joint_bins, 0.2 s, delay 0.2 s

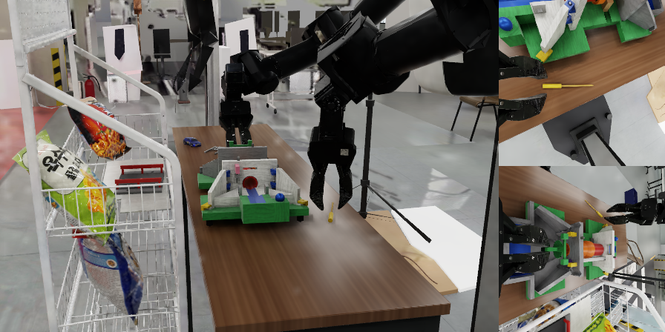R joints -30 -50 42 -70 -21 -6 67, 451 -215 79, 7 80 -60, 100 -10 -1, 8. L joints -76 49 -105 -116 18 36 -47, 327 96 56, -13 -30 -95, -92 40 0, 27. Camera 698 1046 438, -20 -94 -29, -98 21 0

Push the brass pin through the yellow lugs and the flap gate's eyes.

128 128 128 128 128 128 128 0 128 128 128 128 128 128 128 75
